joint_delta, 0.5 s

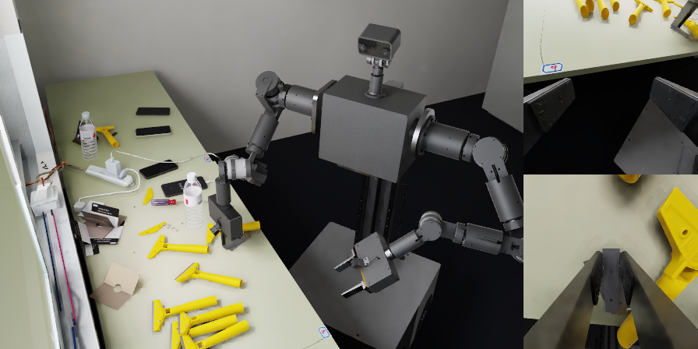R joints 142 -92 57 75 29 -119 -116, 491 -301 15, -1 2 -100, -44 -90 -1, 18. L joints -121 -52 166 -122 -19 47 -38, 494 133 77, 40 -63 -66, -76 -63 14, 86. Torso joints 489. Base. Camera 1604 560 1258, -69 -45 -56, -54 84 0

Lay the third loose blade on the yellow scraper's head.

R534495511515514448512496 L500500500500500500500499 B500500500
